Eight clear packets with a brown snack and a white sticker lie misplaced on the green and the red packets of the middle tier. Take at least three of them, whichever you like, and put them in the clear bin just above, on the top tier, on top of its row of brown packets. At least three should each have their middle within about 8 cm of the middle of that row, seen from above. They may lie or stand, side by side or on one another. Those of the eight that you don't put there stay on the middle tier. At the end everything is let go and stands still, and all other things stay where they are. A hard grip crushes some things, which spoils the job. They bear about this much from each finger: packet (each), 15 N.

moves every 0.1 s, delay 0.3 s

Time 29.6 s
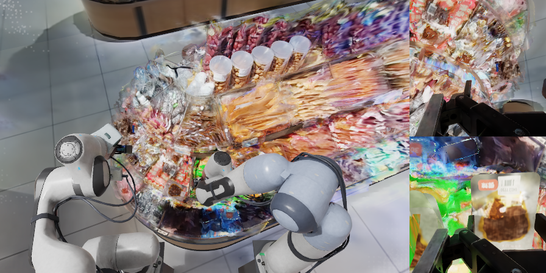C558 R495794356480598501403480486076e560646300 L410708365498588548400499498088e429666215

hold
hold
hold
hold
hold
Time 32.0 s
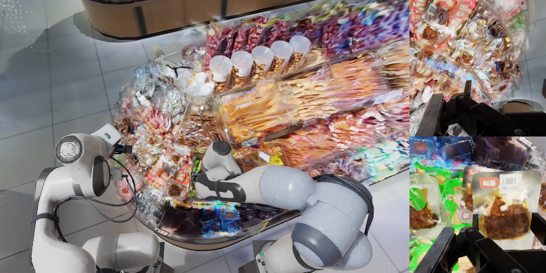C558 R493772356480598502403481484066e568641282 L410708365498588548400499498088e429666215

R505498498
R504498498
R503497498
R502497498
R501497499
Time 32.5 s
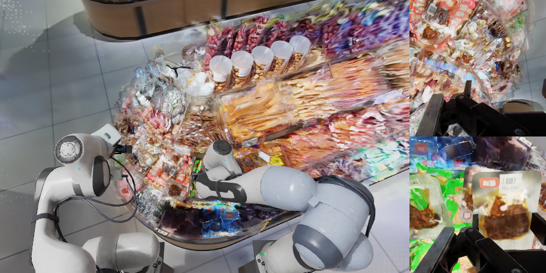C558 R494771356480598502403481484066e569641282 L410708365498588548400499498088e429666215

R501497499
hold
hold
hold
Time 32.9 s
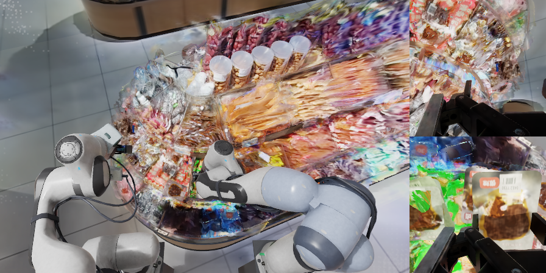C558 R495771356480598502403480486066e569641281 L410708365498588548400499498088e429666215

hold
hold
hold
hold
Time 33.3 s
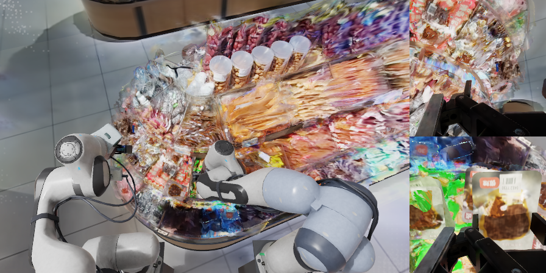C558 R495770356480598502403480486066e570641280 L410708365498588548400499498088e429666215

hold
hold
hold
R499493500
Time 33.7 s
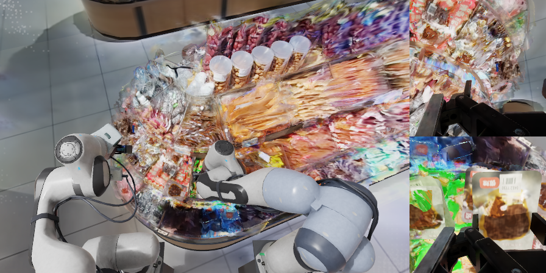C558 R495770356480598502403480485066e570641280 L410708365498588548400499498088e429666215

R499484499501500499500
R499464499502501498500
R498444499504501497500
R499426500506502496500
R502416501508502495500
R505414509510503493500
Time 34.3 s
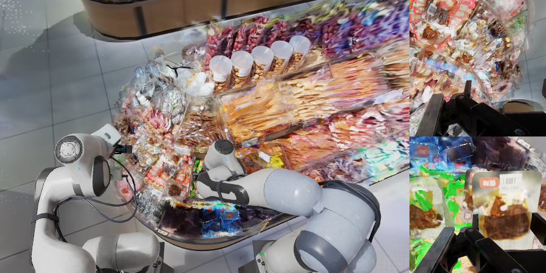C558 R495767355480598501403480484066e571641277 L410708365498588548400499498088e429666215

R506416517511504493500
R506430539512504492500
R504444557512505491500
R502466566510505492500
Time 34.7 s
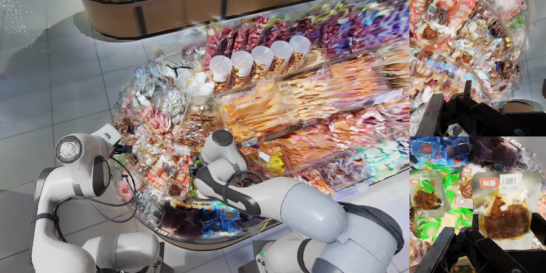C558 R493744354482598505403483482066e577641264 L410708365498588548400499498088e429666215

R499483568507505492500
R495496565505504493500
R493502564504504494500
R491503564505503494500
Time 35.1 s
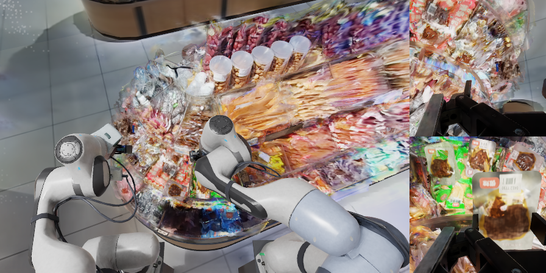C558 R496726365488598517402491482066e577642261 L410708365498588548400499498088e429666215

R491501558505503496500
R490501559506503496500
R490501561506504496500
R491501551506504497500
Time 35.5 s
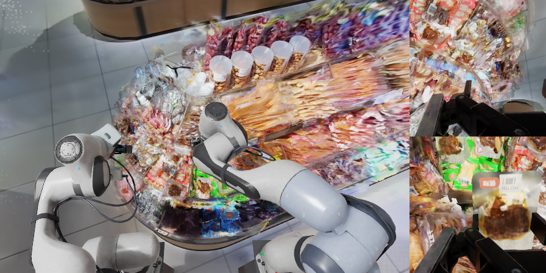C558 R497726379493598520402497483066e572641271 L410708365498588548400499498088e429666215

R490506551506503497500
R491510551506503498500
R492517549505503498500
R492523546505503498500
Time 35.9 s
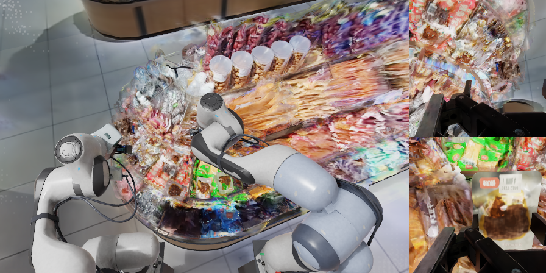C558 R497726391496597523401500483066e569641280 L410708365498588548400499498088e429666215

R492527539504503499500
R492528532504503499500
R492524526503503499500
R493520523503503499500
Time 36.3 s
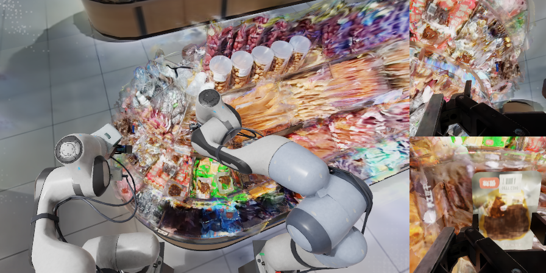C558 R497730400498597526401503484066e568642288 L410708365498588548400499498088e429666215

R494514520503502500500
R494511519504502500500
R495507518504502500500
R496505517504502499500
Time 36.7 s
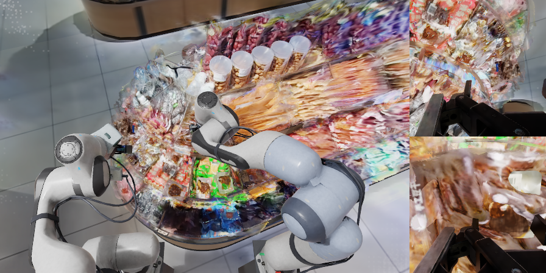C558 R496737403499597526401503484066e566643294 L410708365498588548400499498088e429666215

R496505516503502499510
R496505516503502499510
R496505515503503500509
R496505515503503500500
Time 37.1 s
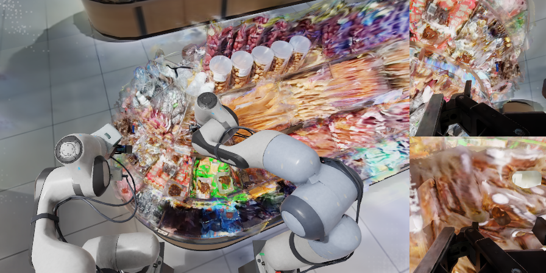C558 R496738404499597526401503484066e566643295 L410708365498588548400499498088e429666215

R496498512503502500500
R497490507
R498474499
R500460492
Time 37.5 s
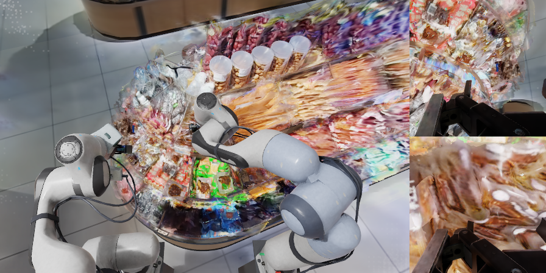C558 R496738405499596527401503486076e566643296 L410708365498588548400499498088e429666215

R502458488
R504459484
R504471483
R504483484
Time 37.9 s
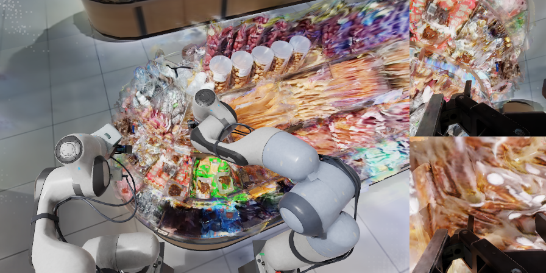C558 R494733408499596529401503486076e566643296 L410708365498588548400499498088e429666215

R503492485
R503496486497499500500
R503497486497499500500
R502496488
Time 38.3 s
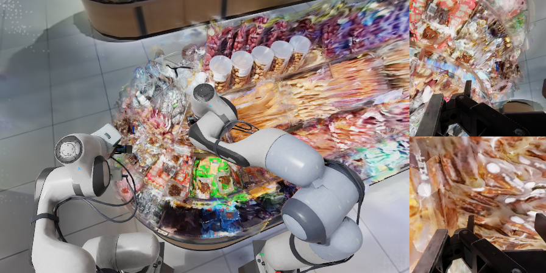C558 R495725407500595531401505487076e566643293 L410708365498588548400499498088e429666215

R502496491
R502497494
R502500496
R502503498
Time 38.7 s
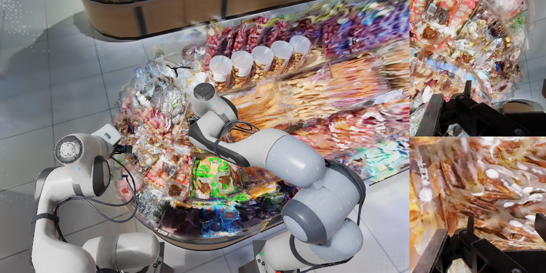C558 R495725405500596529401504487076e567642292 L410708365498588548400499498088e429666215

R501503499
R500502501
R500501502
R499500502
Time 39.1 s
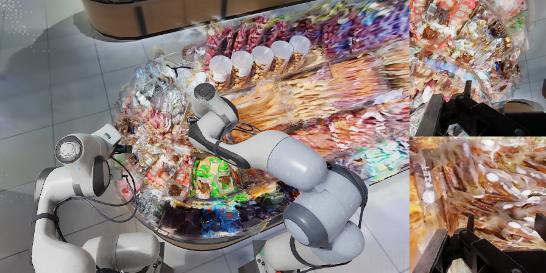C558 R495724404500596529401504486076e567642291 L410708365498588548400499498088e429666215

R499500502
R499500502
R499500502
R499500502
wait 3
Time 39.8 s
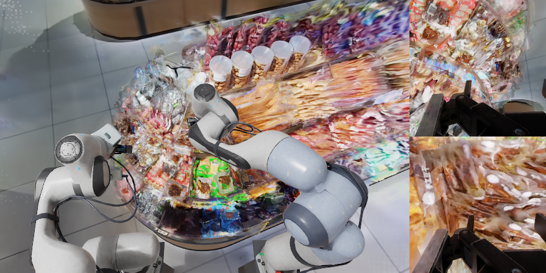C558 R495725403500596529401504486076e567642291 L410708365498588548400499498088e429666215

hold
R495501493500498500506
R490501486500496499506
R483501474499493499505
R478500464499491498500
R476499458500490498500
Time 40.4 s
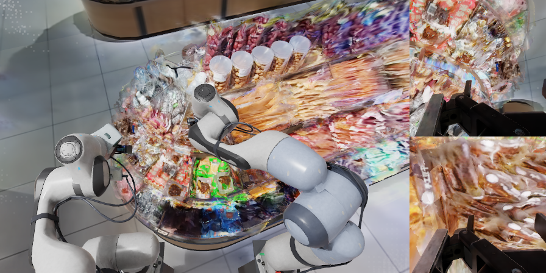C558 R495725403500596529401504485079e567642290 L410708365498588548400499498088e429666215

R476499455500490497500
R477499454500489497500
R478499454499489496500
R485499464499491497500
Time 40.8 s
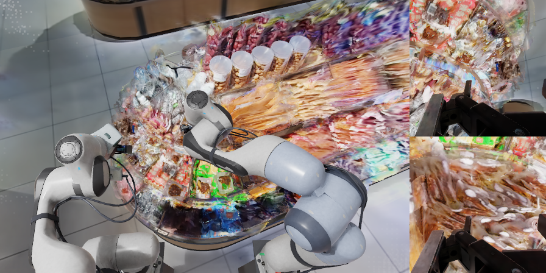C558 R487726395498596528403505477082e566642288 L410708365498588548400499498088e429666215

R485499465499492496500
R484499464499491496500
R481500459499490496500
R484499465499492496500
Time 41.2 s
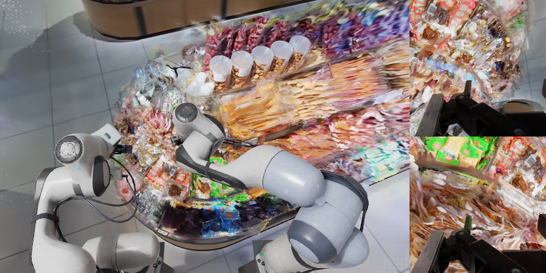C558 R478726383497596528406507466082e566641284 L410708365498588548400499498088e429666215

R484500463499491496500
R484501463499491496500
R482502460499489496500
R488501469499492496500
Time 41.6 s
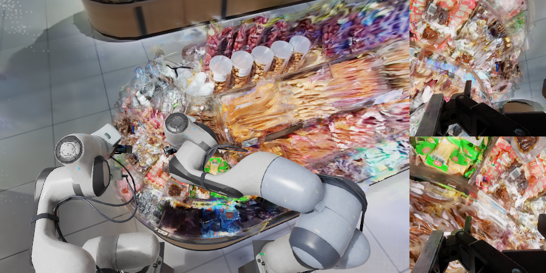C558 R471727373497596527410509457082e566641282 L410708365498588548400499498088e429666215

R488508470499490495500
R488515470499488495500
R487519471499486495500
R487530475499484495500
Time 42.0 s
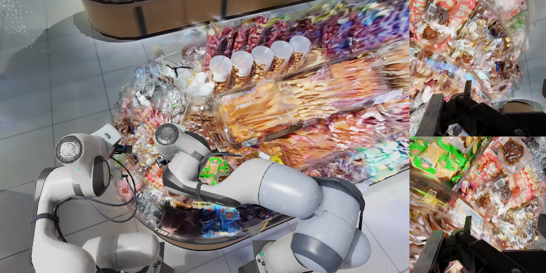C558 R465728363496596526415511448082e565641281 L410708365498588548400499498088e429666215

R486538482499483495500
R487541488499483495500
R490546496499483495500
R492548502500483495500
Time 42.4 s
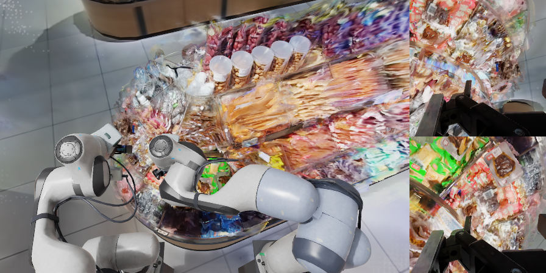C558 R461733354497597525423514437082e564641280 L410708365498588548400499498088e429666215

R493548505501484495500
R494549505501484495500
R494550505501483495500
R494543505500485496500
